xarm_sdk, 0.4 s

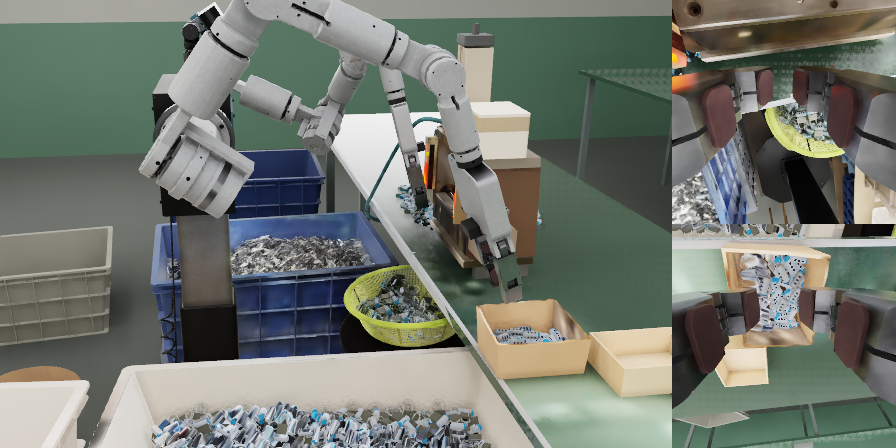R 594 -520 157, 34 8 -94, -1 100 9, 52. L 582 85 129, 23 -17 -96, -19 -97 13, 33. Camera 84 -1769 769, 13 93 -34, 99 -14 0
right.set_servo_cartesian([594.1, -520.4, 156.7, 174.8, 19.9, 179.0])
right.set_gripper_position(433)
left.set_servo_cartesian([582.2, 84.9, 128.7, 172.2, -14.7, -9.2])
left.set_gripper_position(271)

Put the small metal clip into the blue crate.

right.set_servo_cartesian([592.5, -517.6, 173.2, 174.6, 20.1, 178.8])
right.set_gripper_position(447)
left.set_servo_cartesian([582.0, 85.0, 128.8, 172.2, -14.7, -9.2])
left.set_gripper_position(305)
